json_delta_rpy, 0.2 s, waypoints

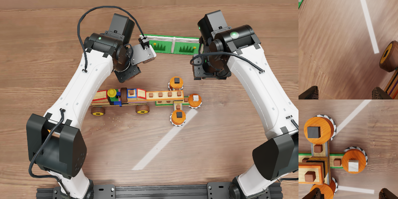R 351 -137 193, 17 6 -98, 1 -100 -6, 45. L 390 93 159, 25 -20 -95, -89 -43 -15, 44. Camera 20 38 903, 33 -1 -94, -2 -100 0

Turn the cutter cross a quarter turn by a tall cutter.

{"right": {"position": {"x": 11.6, "y": 31.9, "z": -1.7}, "rotation": {"roll": 0.1, "pitch": 1.6, "yaw": -0.9}, "grip": 0.47}, "left": {"position": {"x": -0.8, "y": 29.4, "z": 2.5}, "rotation": {"roll": 0.1, "pitch": -1.2, "yaw": 7.3}}}
